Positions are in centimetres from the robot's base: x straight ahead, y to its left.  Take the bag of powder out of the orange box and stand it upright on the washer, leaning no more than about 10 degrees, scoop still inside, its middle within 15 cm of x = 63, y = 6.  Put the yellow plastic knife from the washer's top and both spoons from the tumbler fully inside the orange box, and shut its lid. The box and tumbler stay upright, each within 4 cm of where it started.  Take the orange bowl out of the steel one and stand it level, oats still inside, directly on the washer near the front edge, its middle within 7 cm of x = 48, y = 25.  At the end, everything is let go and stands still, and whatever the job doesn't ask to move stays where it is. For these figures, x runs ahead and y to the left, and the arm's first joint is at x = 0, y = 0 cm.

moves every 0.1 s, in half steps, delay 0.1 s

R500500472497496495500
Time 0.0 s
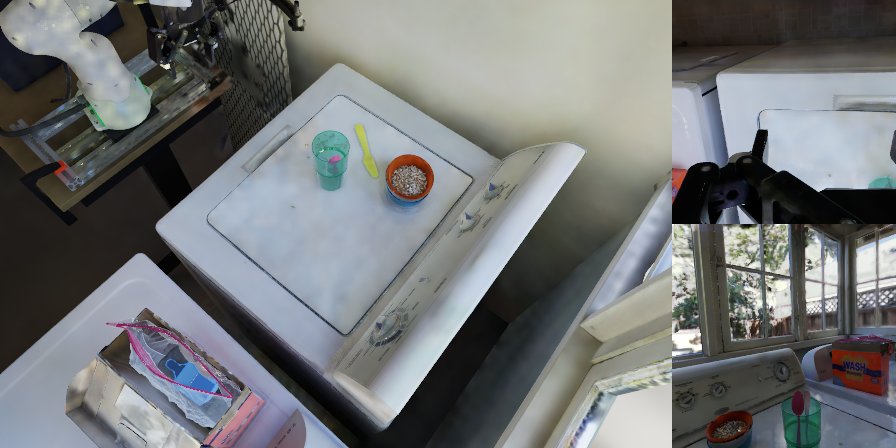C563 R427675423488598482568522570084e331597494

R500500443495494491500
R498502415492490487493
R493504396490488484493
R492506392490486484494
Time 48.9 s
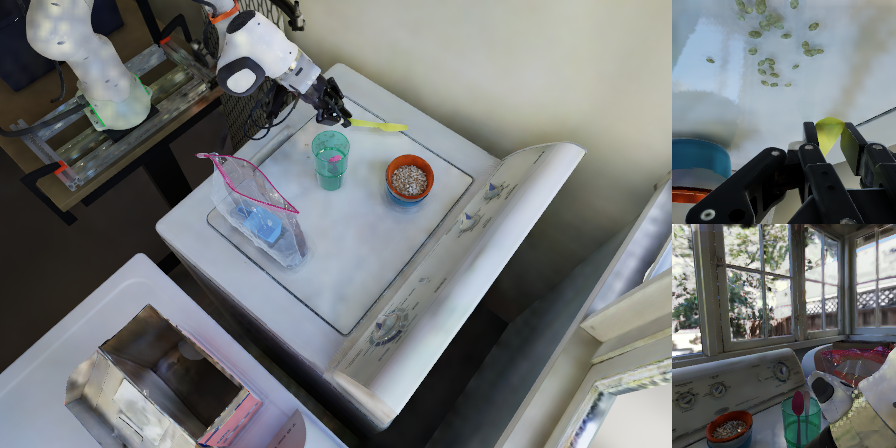C563 R508731438564576488515503599020e400605464

R478406454488496510490
R466372444484492516490
R456350439481490517490
R447340434481490519490
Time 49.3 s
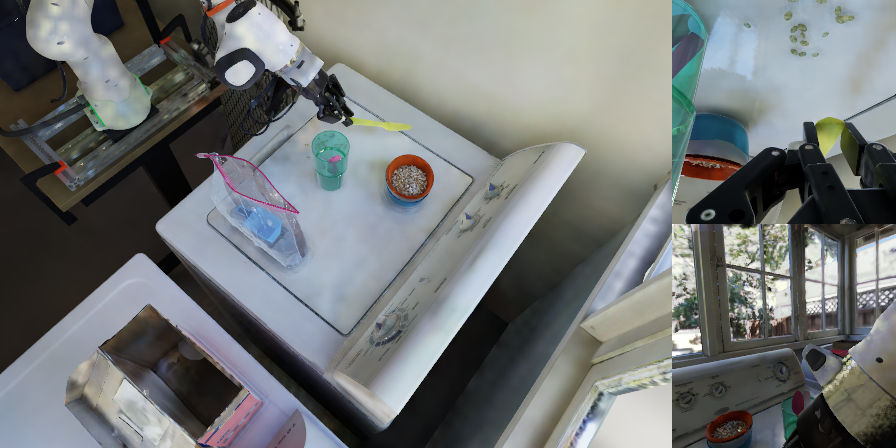C563 R508719431561578484513510599020e391600462

R442342431481490519490
R439348434481488519490
R437358436483486522490
R437366434483486522490
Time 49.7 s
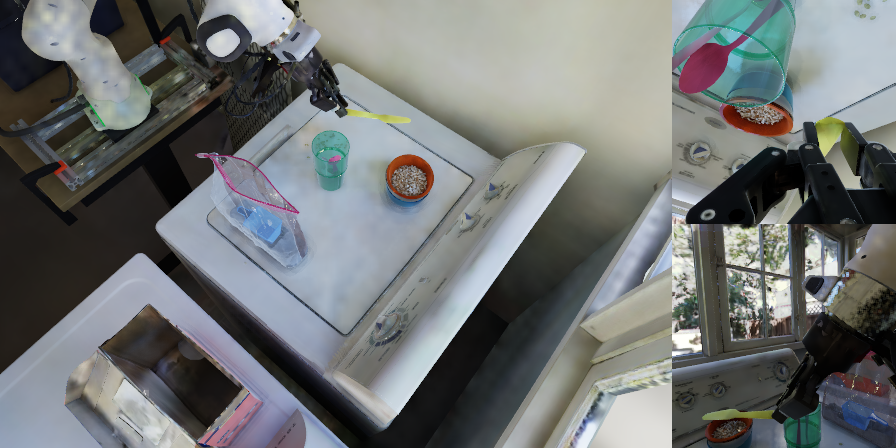C563 R501694417555581478507522597020e371592460

R434374426484486524490
R433382417484486524490
R429390407486484524490
R428398400486484524490
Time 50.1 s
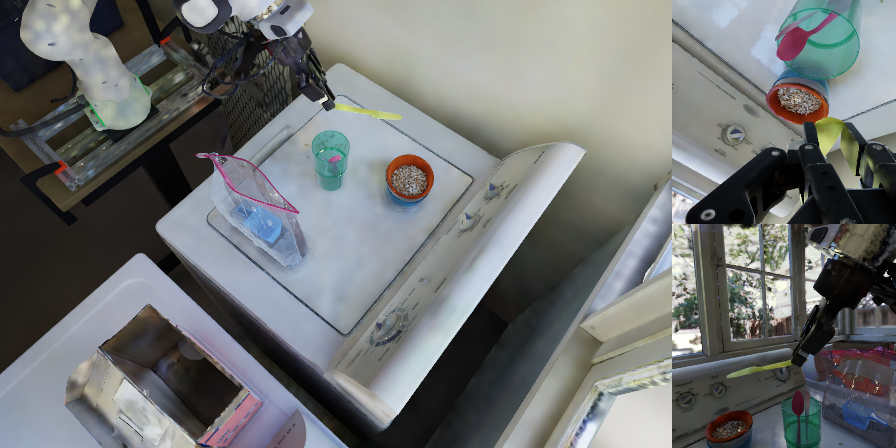C563 R495678405549583474500530595020e360590459

R433418409491484523490
R439434420493484521490
R446446429495484521490
R460462454498488516490
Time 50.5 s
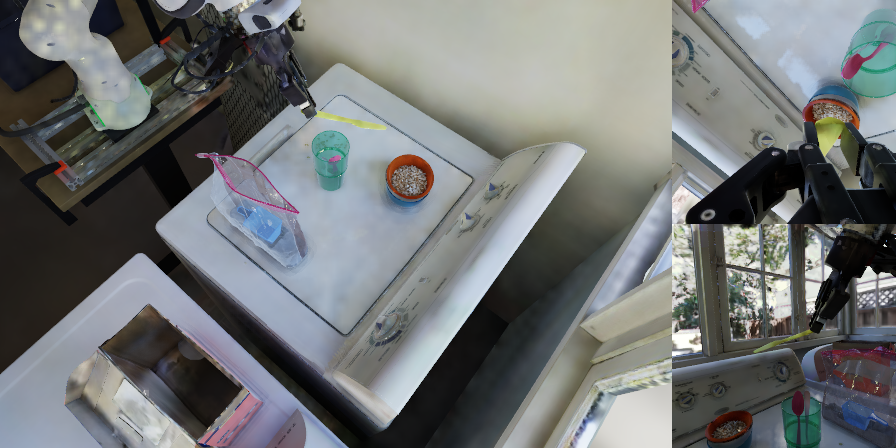C563 R486667390542586471491536593020e354590459

R461466452498488516490
R457468447498488516490
R451466434497486518490
R461472448500490514490
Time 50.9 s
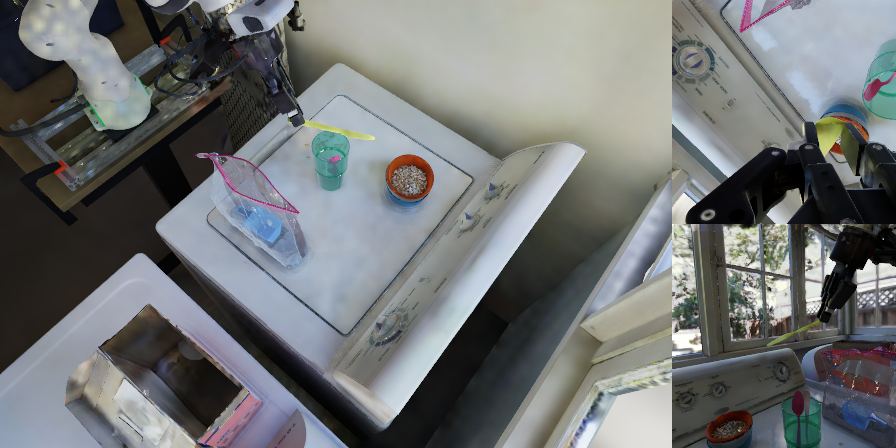C563 R481663381537588470484537591020e354590458

R462476444500490516490
R460480440499488518490
R458480429499486518490
R468484443500488514490
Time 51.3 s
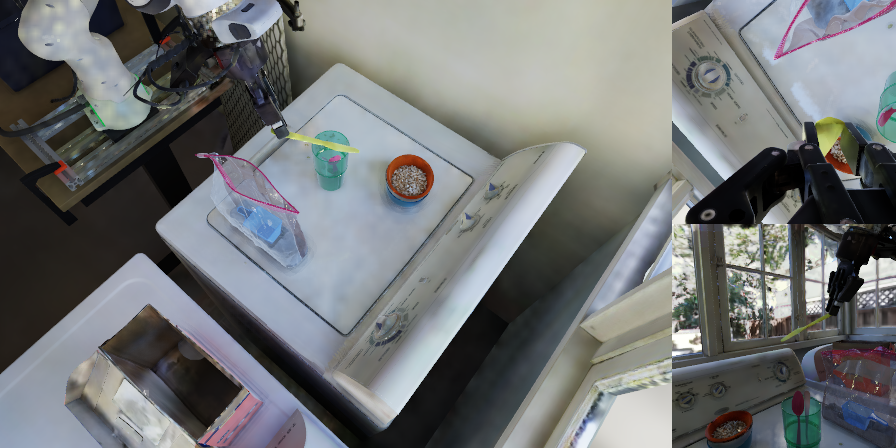C563 R474659370532590470477538590020e355590457

R467484438500488516490
R465484436499488518490
R458484427499488518490
R468486443502490514490
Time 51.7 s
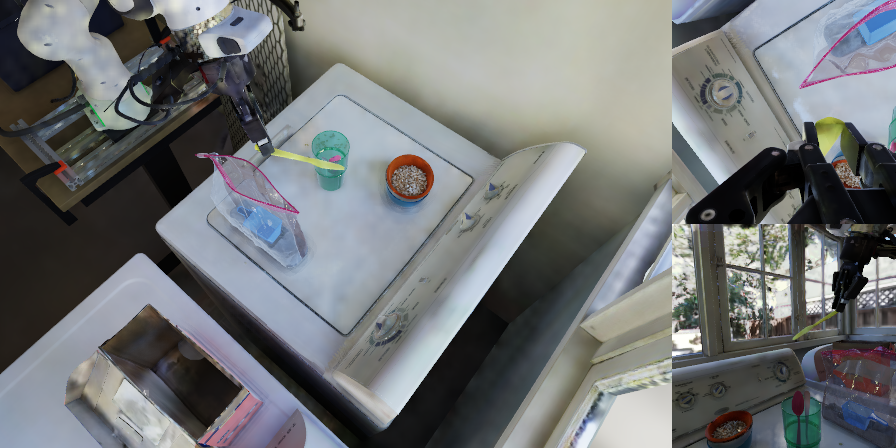C563 R469657361527591470471538588020e357591455

R466486440502490514490
R465486436502488516490
R460484427501486518490
R470488441502488514490
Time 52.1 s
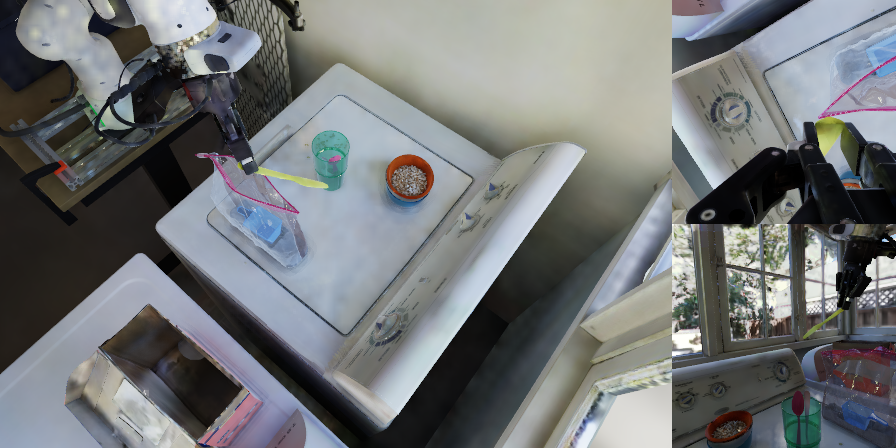C563 R463655351522593469465537586020e361591454

R469486439500488514490
R467486436500488516490
R460486427499488518490
R470488443502490514490
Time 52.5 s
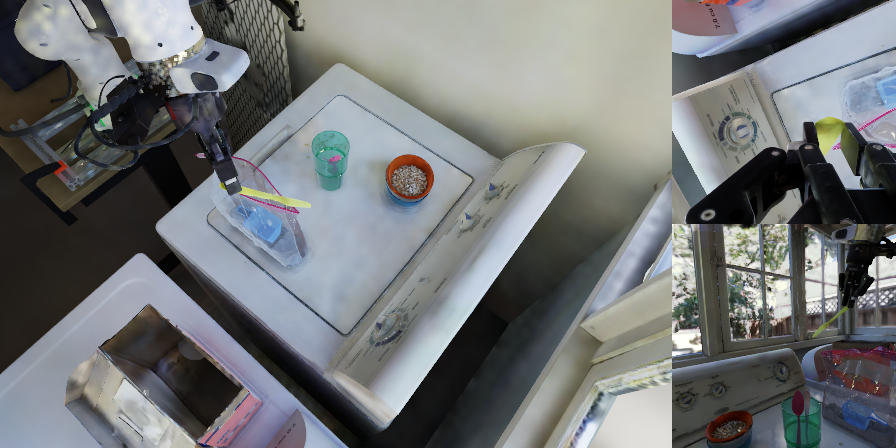C563 R456653340516593468458536584020e367593451

R469488439502488514490
R467488434500488514490
R461486425500486516490
R468490441502490512490
